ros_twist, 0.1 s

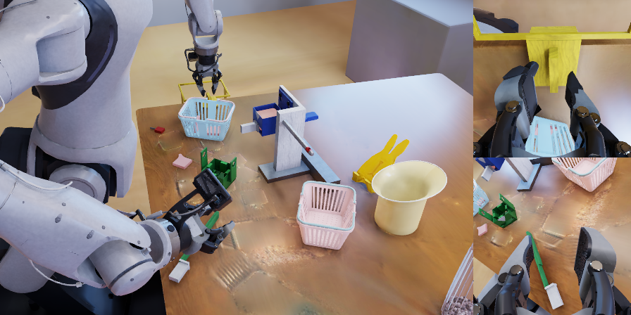R 274 -325 193, 62 70 -36, 58 -71 -39, 46. L 234 479 45, 0 0 -100, 98 22 0, 27. Camera 282 -989 822, 3 81 -59, 100 -3 0

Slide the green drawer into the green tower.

right_twist: {linear: {x: 0.000, y: 0.000, z: 0.000}, angular: {x: 0.00, y: 0.00, z: 0.00}}
right_gripper: {position: 0.045}
left_twist: {linear: {x: 0.008, y: -0.064, z: 0.188}, angular: {x: 0.00, y: 0.00, z: 0.00}}
left_gripper: {position: 0.028}
